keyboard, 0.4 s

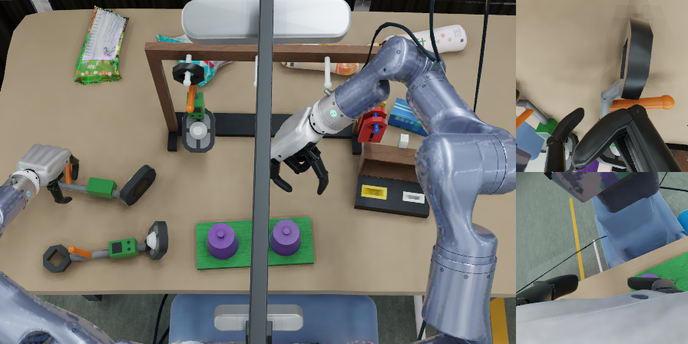R 79 1010 381, 18 69 -70, -85 46 24, 51, tips -13 86 137, -25 124 153, -27 73 96, -43 81 86, -57 79 69. L -386 1240 470, 50 85 -18, 13 12 98, 41, tips 22 83 128, 44 115 145, 37 72 86, 53 78 76, 67 77 62. Camera 1278, 0 93 38, 100 0 0

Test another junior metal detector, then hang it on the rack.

R> z6 L> d3 f11 x3
